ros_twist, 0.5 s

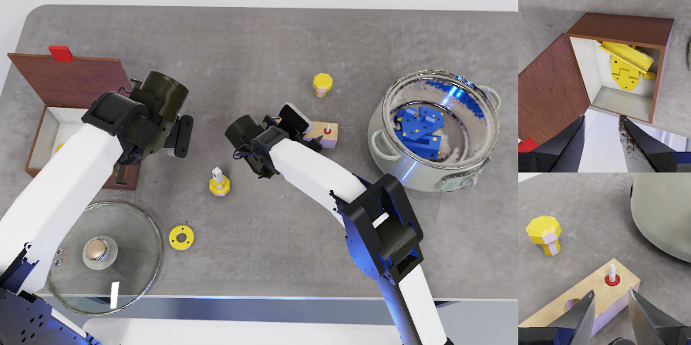R 456 -117 82, 61 -62 -50, -73 -69 -3, 26. L 372 245 227, 45 45 -77, -89 18 -42, 27. Camera 2 1 882, 41 0 -91, 1 -100 1

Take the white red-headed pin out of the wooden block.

right_twist: {linear: {x: 0.001, y: 0.000, z: 0.001}, angular: {x: -0.01, y: 0.00, z: 0.00}}
right_gripper: {position: 0.025}
left_twist: {linear: {x: 0.000, y: 0.000, z: 0.000}, angular: {x: 0.00, y: 0.00, z: 0.00}}
left_gripper: {position: 0.027}
